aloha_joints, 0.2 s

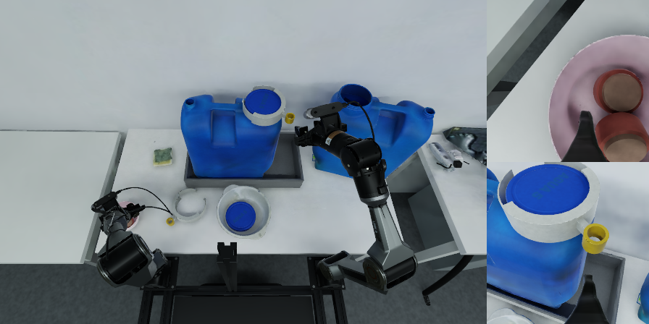R joints 22 73 -99 -4 64 1, 324 -173 426, 77 27 -58, 34 -94 0, 54. L joints 40 73 -23 -1 20 1, 184 459 44, 32 30 -90, 63 -78 -4, 60. Camera -129 21 996, 51 -2 -86, 0 -100 2
[0.700, 1.280, -0.405, -0.011, 0.343, 0.026, 0.60, 0.389, 1.275, -1.729, -0.065, 1.122, 0.013, 0.54]

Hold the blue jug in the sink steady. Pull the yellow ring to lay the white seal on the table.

[0.701, 1.280, -0.404, -0.016, 0.343, 0.030, 0.60, 0.389, 1.275, -1.729, -0.065, 1.122, 0.013, 0.54]
